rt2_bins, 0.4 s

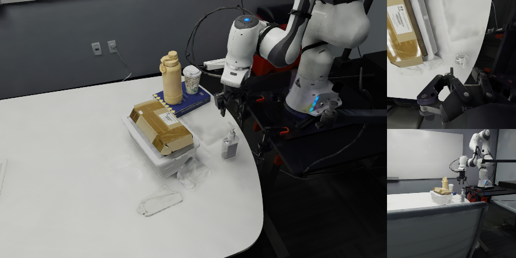R 343 29 251, 5 -2 -100, -99 -9 -4, 53. Camera 704 735 935, -21 -68 -70, -95 30 0

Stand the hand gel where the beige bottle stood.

0 129 128 129 127 128 129 101
